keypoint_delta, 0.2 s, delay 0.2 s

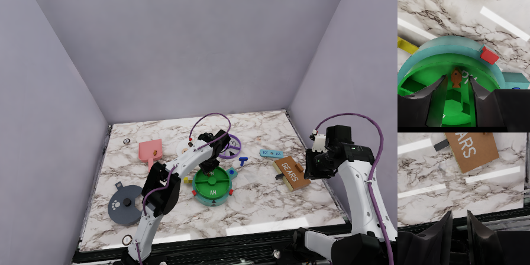R 414 678 360, 4 91 41, 100 0 -8, 20. L 22 803 455, -19 94 29, 82 -1 58, 28. Camera 882, -2 76 65, 100 2 0

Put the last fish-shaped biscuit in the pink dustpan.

R500500500495500500504500499 L498504499506501499497500496
